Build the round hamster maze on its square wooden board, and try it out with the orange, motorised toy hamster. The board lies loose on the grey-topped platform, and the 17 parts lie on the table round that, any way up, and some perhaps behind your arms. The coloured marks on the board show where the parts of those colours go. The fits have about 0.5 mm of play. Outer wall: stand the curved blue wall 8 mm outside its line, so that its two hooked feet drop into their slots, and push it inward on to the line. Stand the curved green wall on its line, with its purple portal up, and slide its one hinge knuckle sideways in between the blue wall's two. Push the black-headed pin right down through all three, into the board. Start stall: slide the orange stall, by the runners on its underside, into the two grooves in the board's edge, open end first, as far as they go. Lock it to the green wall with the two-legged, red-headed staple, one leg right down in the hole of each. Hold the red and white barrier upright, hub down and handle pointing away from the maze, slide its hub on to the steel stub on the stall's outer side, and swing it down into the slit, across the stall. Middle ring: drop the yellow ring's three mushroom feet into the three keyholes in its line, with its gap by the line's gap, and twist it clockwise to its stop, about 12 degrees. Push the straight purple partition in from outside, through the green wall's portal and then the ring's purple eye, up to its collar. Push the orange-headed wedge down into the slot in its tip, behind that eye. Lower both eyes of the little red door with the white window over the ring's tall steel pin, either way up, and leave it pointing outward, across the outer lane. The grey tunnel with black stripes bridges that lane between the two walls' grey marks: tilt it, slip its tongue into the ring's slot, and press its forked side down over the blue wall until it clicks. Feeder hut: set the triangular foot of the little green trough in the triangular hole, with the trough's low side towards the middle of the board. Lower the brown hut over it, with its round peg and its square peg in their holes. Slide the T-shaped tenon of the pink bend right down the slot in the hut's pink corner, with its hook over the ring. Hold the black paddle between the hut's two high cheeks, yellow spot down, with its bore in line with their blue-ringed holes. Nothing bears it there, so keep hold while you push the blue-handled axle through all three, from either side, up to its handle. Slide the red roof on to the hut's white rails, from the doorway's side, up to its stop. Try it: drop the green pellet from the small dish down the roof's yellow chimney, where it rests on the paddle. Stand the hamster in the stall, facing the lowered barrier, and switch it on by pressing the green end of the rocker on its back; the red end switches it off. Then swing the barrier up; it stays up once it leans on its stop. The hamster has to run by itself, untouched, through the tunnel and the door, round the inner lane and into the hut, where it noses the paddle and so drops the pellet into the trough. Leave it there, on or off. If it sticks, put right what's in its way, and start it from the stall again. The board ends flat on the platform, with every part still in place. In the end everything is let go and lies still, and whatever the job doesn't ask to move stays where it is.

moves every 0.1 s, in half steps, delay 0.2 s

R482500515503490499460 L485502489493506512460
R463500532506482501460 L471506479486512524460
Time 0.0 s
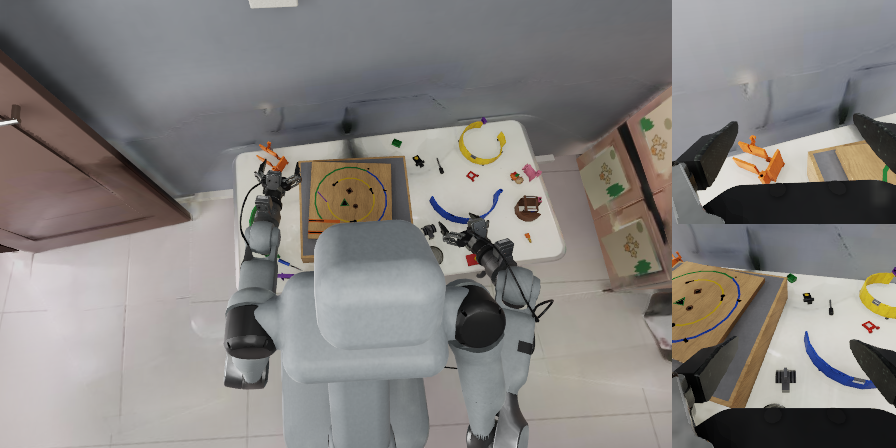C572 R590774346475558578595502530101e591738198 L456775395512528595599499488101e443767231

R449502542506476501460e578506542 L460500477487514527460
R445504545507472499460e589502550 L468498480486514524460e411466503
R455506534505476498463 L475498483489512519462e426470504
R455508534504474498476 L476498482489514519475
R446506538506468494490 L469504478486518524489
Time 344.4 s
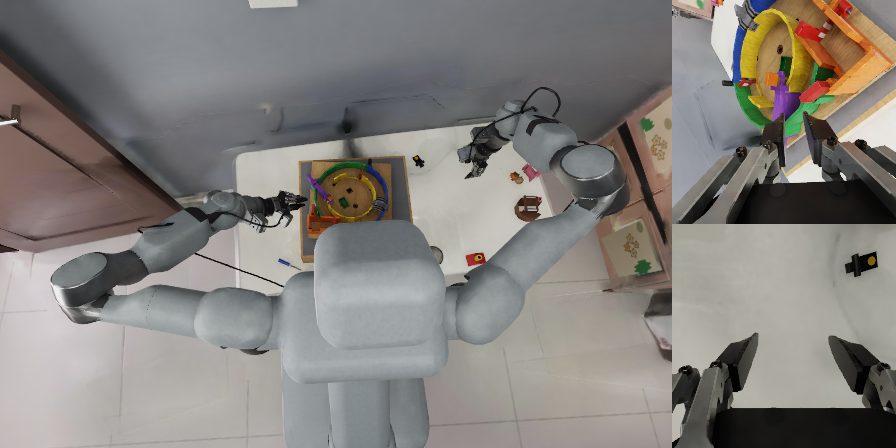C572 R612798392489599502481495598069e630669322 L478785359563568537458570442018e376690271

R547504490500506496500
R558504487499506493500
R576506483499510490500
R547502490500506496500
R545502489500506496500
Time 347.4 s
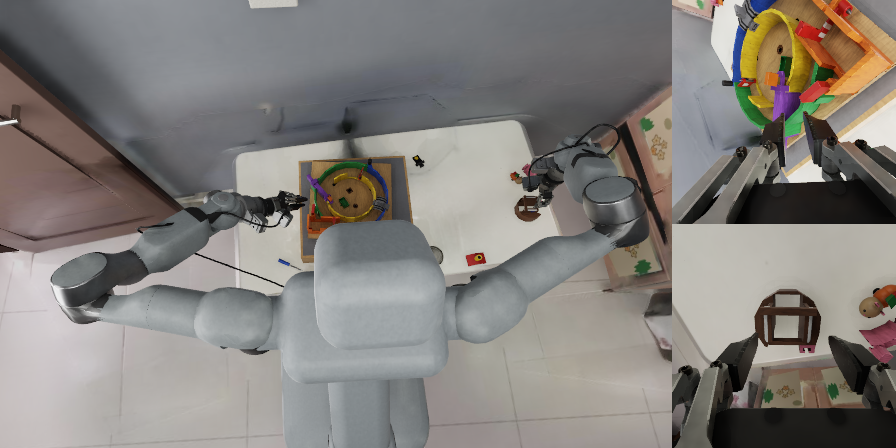C572 R674810370516599498507501600069e641677309 L478785359563568537458570442018e376690271

hold
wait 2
R505512496499502502500
R506520494
R506516494497502501500
R501512498
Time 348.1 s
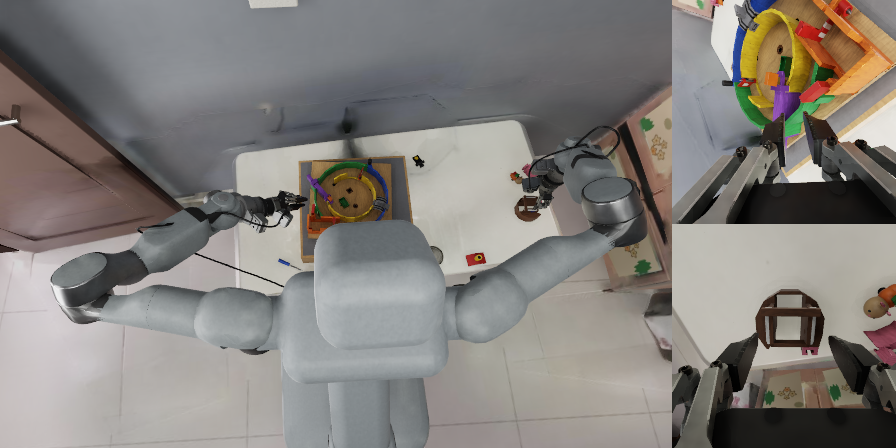C572 R675812369515599497507501600069e641678309 L478785359563568537458570442018e376690271

R502512501
R503514499
R502508501
R502508501
R501510503
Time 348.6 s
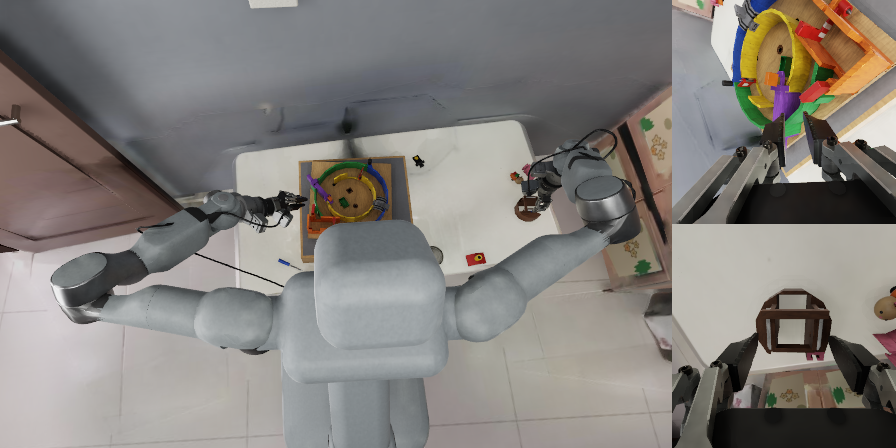C572 R676815368515599496508503600069e640680311 L478785359563568537458570442018e376690271

R500514500
R500510500
R500506500500500500460
R500500504500500500460
R498500503500500500460
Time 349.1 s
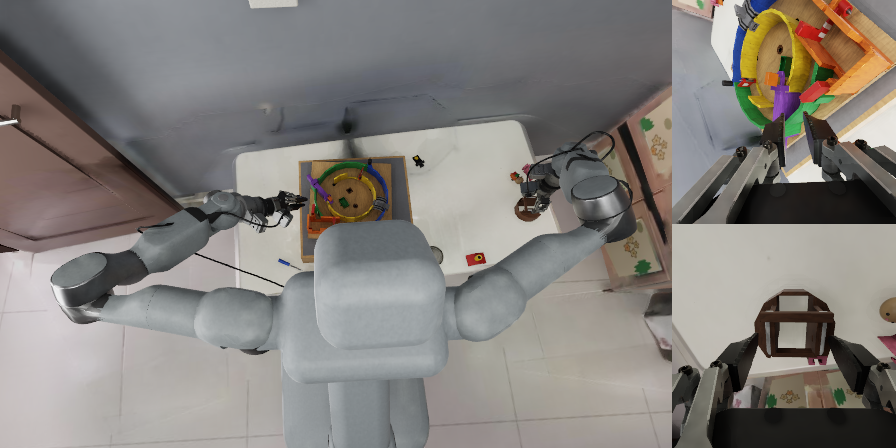C572 R676818368515599496508503600064e639682312 L478785359563568537458570442018e376690271

R499500502500500500460
R500500500500500500460
R499500502500500500460
hold
hold
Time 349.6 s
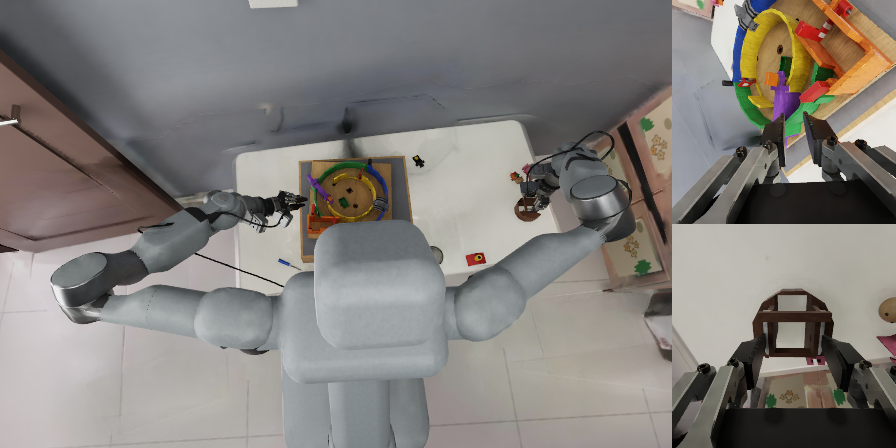C572 R676818368515599496508503600054e639681313 L478785359563568537458570442018e376690271

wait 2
R493476505
R488454509499498502490
R466432524497492501490
R447424532495488502490
R426420541494486503490
R427418539495486502490
R427418532496486502490
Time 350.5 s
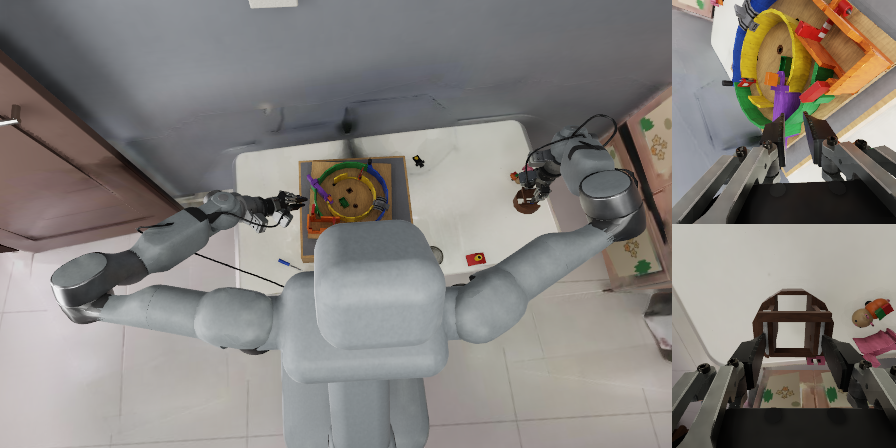C572 R668804373515599493503506600054e639674312 L478785359563568537458570442018e376690271

R426418529496486502490
R422424525496488500490
R416426523497488501490
R420442519497488501490
R430456513499490502490
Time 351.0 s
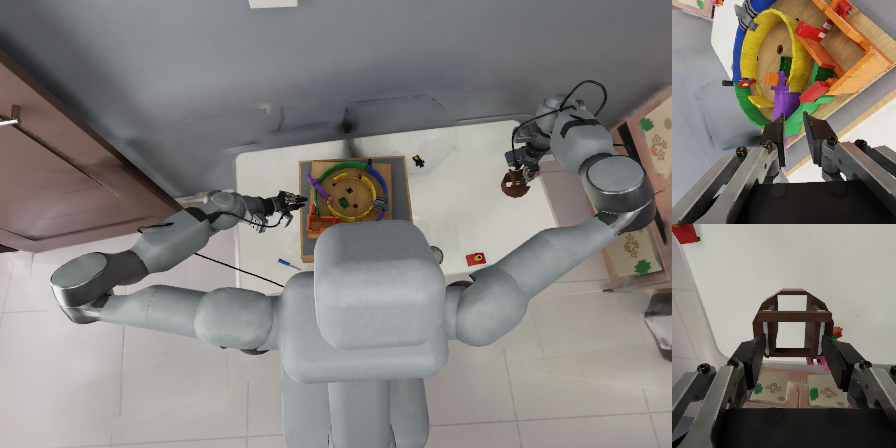C572 R649784380515598491491511599054e635663313 L478785359563568537458570442018e376690271

R435464509497490501490
R460478505497494501490
R455480507499494502490
R445478503499494502490
R427470507500492500490
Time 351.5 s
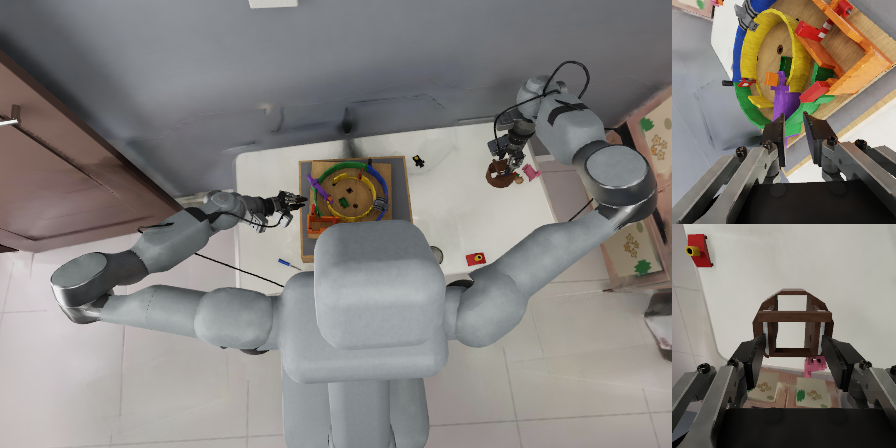C572 R634775383515598490484512598054e631657315 L478785359563568537458570442018e376690271

R454480504e475470511
R453486501499494502490e472470514
R447486500498494499490
R429482504498492499490
R455488502
